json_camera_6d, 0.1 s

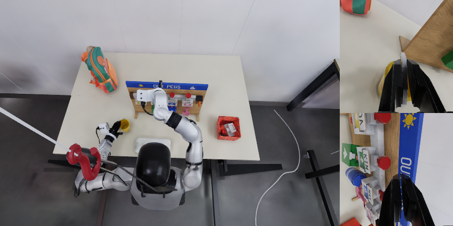R -64 -104 885, -16 -29 94, 1 -96 -30, 0. L -293 55 1066, 27 -73 63, 87 -10 -49, 6. Camera 1069, 1 -46 -89
{"right": {"position": [-0.064, -0.104, 0.885], "rotation": [-0.987, 0.033, -0.156, 0.015, -0.955, -0.296], "gripper": 0.000}, "left": {"position": [-0.293, 0.055, 1.066], "rotation": [-0.414, -0.680, -0.606, 0.869, -0.096, -0.486], "gripper": 0.006}}

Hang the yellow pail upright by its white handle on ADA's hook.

{"right": {"position": [-0.065, -0.103, 0.885], "rotation": [-0.987, 0.032, -0.156, 0.016, -0.955, -0.296], "gripper": 0.000}, "left": {"position": [-0.290, 0.055, 1.065], "rotation": [-0.363, -0.686, -0.630, 0.896, -0.071, -0.438], "gripper": 0.000}}
